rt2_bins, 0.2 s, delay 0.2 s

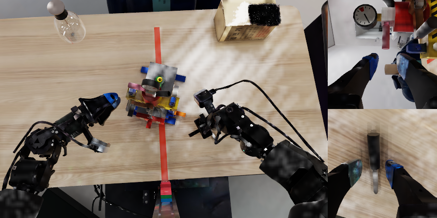R 263 -151 17, 9 6 -99, 43 -90 -1, 30. L 309 104 208, 51 -86 1, 2 -1 -100, 26. Camera 154 1 750, 22 -2 -98, -5 -100 1

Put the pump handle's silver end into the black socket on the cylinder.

0 128 129 128 129 128 128 185 128 128 128 128 128 128 182
